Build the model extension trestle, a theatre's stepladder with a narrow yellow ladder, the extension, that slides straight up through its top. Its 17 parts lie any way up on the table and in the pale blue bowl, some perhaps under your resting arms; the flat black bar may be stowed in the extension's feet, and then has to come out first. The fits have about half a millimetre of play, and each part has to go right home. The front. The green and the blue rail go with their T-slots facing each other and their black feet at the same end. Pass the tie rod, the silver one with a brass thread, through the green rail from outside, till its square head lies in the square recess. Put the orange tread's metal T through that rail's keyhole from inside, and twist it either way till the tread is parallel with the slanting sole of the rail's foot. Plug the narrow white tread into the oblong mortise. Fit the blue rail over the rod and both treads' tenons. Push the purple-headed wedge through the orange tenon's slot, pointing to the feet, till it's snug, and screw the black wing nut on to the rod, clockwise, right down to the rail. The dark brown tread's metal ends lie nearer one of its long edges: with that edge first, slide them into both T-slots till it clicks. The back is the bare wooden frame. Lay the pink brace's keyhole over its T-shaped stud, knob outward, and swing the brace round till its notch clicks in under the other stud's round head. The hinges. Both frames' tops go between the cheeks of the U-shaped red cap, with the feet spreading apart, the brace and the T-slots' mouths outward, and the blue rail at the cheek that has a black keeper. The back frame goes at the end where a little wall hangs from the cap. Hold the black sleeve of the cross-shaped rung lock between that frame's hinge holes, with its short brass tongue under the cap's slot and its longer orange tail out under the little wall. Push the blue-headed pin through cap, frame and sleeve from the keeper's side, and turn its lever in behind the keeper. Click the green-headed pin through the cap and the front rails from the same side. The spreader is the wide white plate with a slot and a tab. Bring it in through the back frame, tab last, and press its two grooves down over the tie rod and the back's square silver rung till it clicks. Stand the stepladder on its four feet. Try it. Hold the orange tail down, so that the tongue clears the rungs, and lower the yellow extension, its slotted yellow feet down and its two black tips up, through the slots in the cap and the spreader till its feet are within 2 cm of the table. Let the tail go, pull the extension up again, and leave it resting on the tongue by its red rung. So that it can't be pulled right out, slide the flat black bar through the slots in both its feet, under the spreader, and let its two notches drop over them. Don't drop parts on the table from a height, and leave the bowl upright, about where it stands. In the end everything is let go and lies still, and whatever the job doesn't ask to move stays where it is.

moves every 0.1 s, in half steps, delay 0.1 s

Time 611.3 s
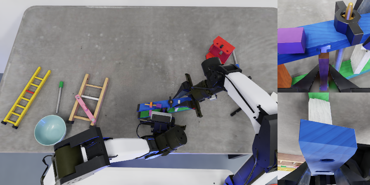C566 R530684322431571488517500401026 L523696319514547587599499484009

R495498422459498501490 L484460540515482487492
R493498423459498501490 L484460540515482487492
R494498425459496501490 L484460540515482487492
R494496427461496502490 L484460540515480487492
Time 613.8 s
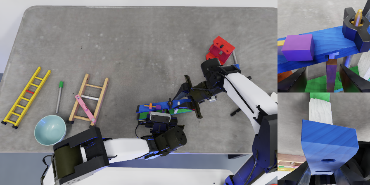C566 R529684320431571485517496402026 L521694317511546588599501487038

R495490489493500504490 L492478455
R496490493495500505490 L490486463
R497492490493500504490 L493496481
R496492487491500505490 L496502493
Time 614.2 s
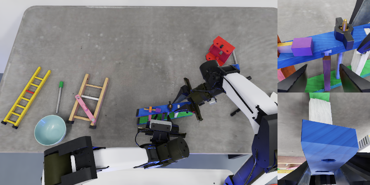C566 R529685317431570481518490402026 L521690311512546588599501486038

R496492493495502504490 L497504497
R496494493495502504490 L498504499
R498494492495500504490 L499504498
R499494490492500502490 L499502498
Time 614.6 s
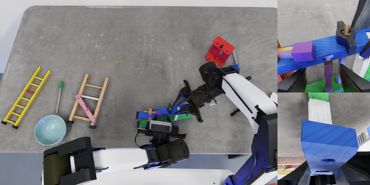C566 R529685315431569478518487403026 L521690310511546588599501487038

R498496486492500502490
R498496484490500503490
R499496482490500501490
R499496482490500501490
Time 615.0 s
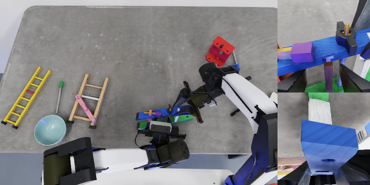C566 R529685313431569476518484403026 L521690310512547588599501486038

R498498486492500500490
R499498488494500502490 L497498503
R499498488494500502490
R499496490494500502490
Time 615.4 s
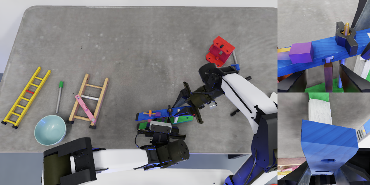C566 R529685313431568475518483403026 L521690310512547588599502486038

R501496489494500500490
R501496489494500500490
R501496487494500500490
R499498490494500500490
R499498490494500502490
R501498489
R499498490494500502490
R499498490
R501498489
R501498496498500501490 L498502486
R501500504502500499490 L498506471
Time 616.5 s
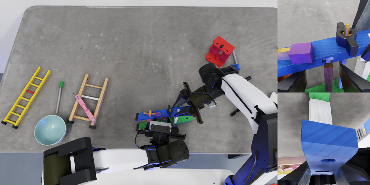C566 R528684313431568475518483403026 L520690310511546588599501487038

R503500510506500500490 L499508459
R505500517509502502490 L500512454
R503500520509502502490 L503516460494506502500
R503498520509502502490 L505518465492506502500
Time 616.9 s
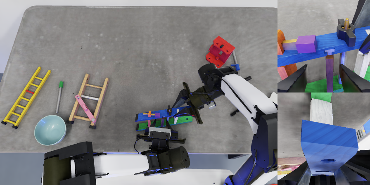C566 R528685313431568475519484403026 L519690305509543590599502489038

R504498522511502501490 L505518467492506500500
R504500524511502501490 L504516468492506502500
R505500526513502501490 L505516467494506502500
R505500526513502501490 L503516472494506502500
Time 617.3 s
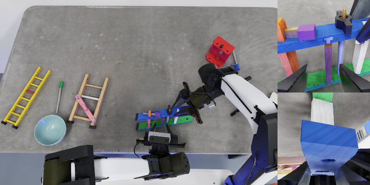C566 R528685314431568476519485403026 L519690302509543590599501489038

R506500529515504500490 L504516478492506502500
R507502533517504502490 L506514484492506502500
R507502533517502502490 L506514484492506502500
R506502529515502500490 L508512485492506502500
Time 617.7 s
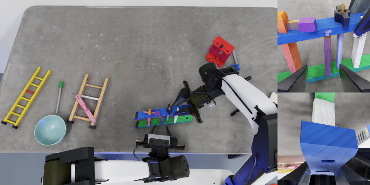C566 R528685315430568478518487402026 L519691301509543590599501489038

R507502525512502499490 L508512485492506502500
R507502525512502499490 L508512485492506502500
R507502525512500499490 L508512485494506502500
R506502523512500499490 L508512485494506502500
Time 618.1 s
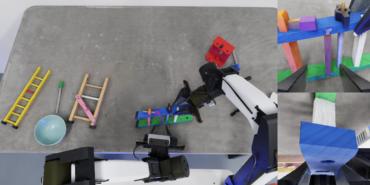C566 R528685315430568479518488402026 L518691301509543590599501489038

R506502523512500499490 L508512485494506502500
R506502523512502499490 L508512485492506502500
R506502523513502501490 L508514485492506502500
R506502523512500499490 L508514485492506502500
